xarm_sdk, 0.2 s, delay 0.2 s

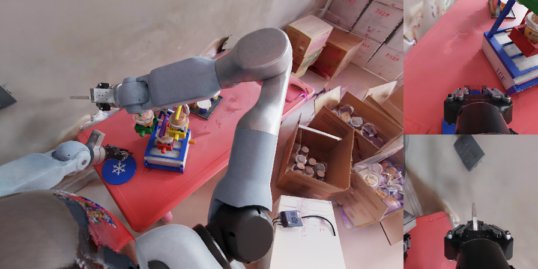R 658 -103 300, 80 32 -50, 60 -45 66, 11. L 547 -113 32, 23 -53 -82, -91 -41 1, 26. Camera -22 -100 883, 44 -33 -83, -59 -81 0
right.set_servo_cartesian([657.6, -102.8, 300.1, 127.0, -33.8, 89.3])
right.set_gripper_position(90)
left.set_servo_cartesian([547.3, -113.3, 32.4, 179.5, -35.1, -65.7])
left.set_gripper_position(210)

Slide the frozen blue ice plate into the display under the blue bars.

right.set_servo_cartesian([657.6, -102.9, 300.0, 127.0, -33.8, 89.4])
right.set_gripper_position(0)
left.set_servo_cartesian([548.5, -113.8, 23.6, 179.5, -35.0, -65.8])
left.set_gripper_position(325)
